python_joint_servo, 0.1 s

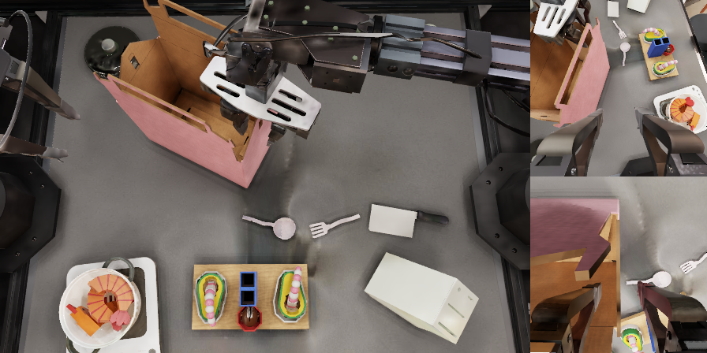R joints -13 24 -21 4 86 105, 90 9 169, -9 5 -99, -46 -89 0, 35. L joints 22 -40 26 -15 77 35, 43 218 304, -10 -53 -84, -98 19 -1, 35. Camera -107 -8 698, 24 1 -97, -1 -100 -1
right.servo_j([-0.220, 0.421, -0.374, 0.072, 1.500, 1.825])
right.gripper.move(0.035)
left.servo_j([0.387, -0.690, 0.461, -0.264, 1.345, 0.612])
left.gripper.move(0.035)

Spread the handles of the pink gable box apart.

right.servo_j([-0.222, 0.420, -0.460, 0.071, 1.576, 1.834])
right.gripper.move(0.036)
left.servo_j([0.565, -0.560, 0.345, -0.436, 1.414, 0.893])
left.gripper.move(0.036)
